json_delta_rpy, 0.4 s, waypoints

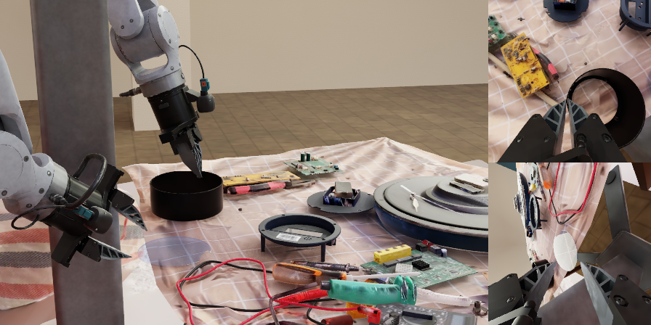R 58 -109 39, 67 38 -64, -56 -32 -77, 40. L 176 154 47, 33 -10 -94, -40 -91 -5, 3. Camera 40 -1045 431, 17 94 -29, 98 -18 0

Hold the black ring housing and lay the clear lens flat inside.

{"right": {"position": {"x": 6.3, "y": 2.9, "z": -14.9}, "rotation": {"roll": -0.2, "pitch": 0.1, "yaw": 0.1}}, "left": {"position": {"x": 0.2, "y": -0.2, "z": 0.1}, "rotation": {"roll": -0.1, "pitch": -0.1, "yaw": 0.0}, "grip": 0.00}}
